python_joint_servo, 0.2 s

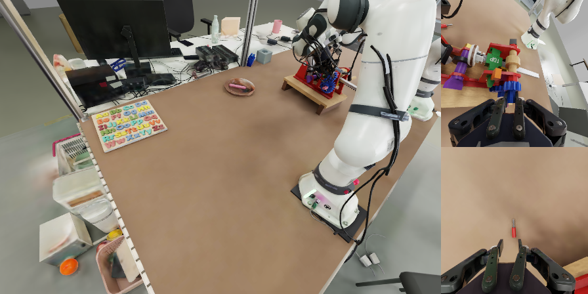R joints 46 24 -26 -118 9 146 147, 575 -314 76, 10 -6 -99, -76 64 -11, 40. L joints -4 25 -41 -109 -32 118 61, 337 15 212, -54 -46 -71, -82 9 57, 20. Camera 4 1086 669, 47 -45 -76, -62 -78 7
right.servo_j([0.794, 0.418, -0.448, -2.064, 0.148, 2.555, 2.567])
right.gripper.move(0.040)
left.servo_j([-0.076, 0.442, -0.712, -1.898, -0.556, 2.066, 1.068])
left.gripper.move(0.020)

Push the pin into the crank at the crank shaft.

right.servo_j([0.802, 0.443, -0.442, -2.044, 0.172, 2.549, 2.560])
right.gripper.move(0.039)
left.servo_j([-0.077, 0.447, -0.714, -1.898, -0.564, 2.070, 1.063])
left.gripper.move(0.000)
